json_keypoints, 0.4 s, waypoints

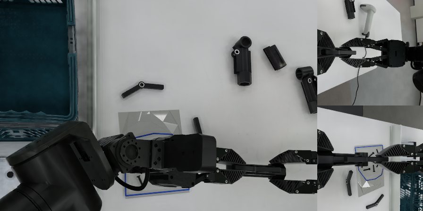R 369 -225 117, 12 73 -68, 99 -10 8, 30. L 374 -122 161, -6 -93 -37, -99 8 -6, 9. Camera 295 193 846, 26 -25 -93, -6 -97 24
{"right": {"points": [354.1, -312.4, 198.7, 343.9, -223.0, 115.5, 393.5, -227.8, 119.3]}, "left": {"points": [381.1, -10.8, 205.8, 360.0, -120.6, 160.0, 388.8, -123.1, 161.8]}}

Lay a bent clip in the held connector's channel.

{"right": {"points": [354.1, -312.3, 198.8, 358.8, -224.3, 116.7, 378.7, -226.2, 118.2]}, "left": {"points": [379.5, -12.6, 197.8, 364.2, -121.4, 148.5, 384.1, -123.0, 150.0]}}
